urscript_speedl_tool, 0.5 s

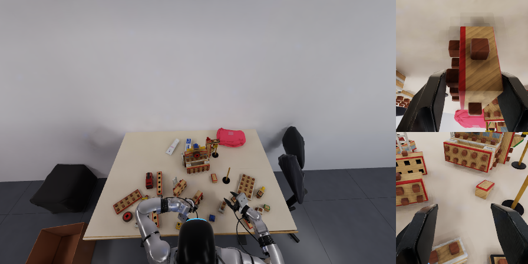R 177 874 349, -63 26 73, 76 0 66, 50. L -19 946 334, 28 87 41, -82 -1 58, 43. Camera 1004, 0 72 70, 100 -1 0

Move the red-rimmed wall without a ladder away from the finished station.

speedl(in_tool([0.000, 0.000, 0.000, 0.00, 0.00, 0.00]), a=5) # right
rq_move(95) # right
speedl(in_tool([0.003, 0.003, 0.012, 0.00, 0.00, -0.01]), a=5) # left
rq_move(255) # left
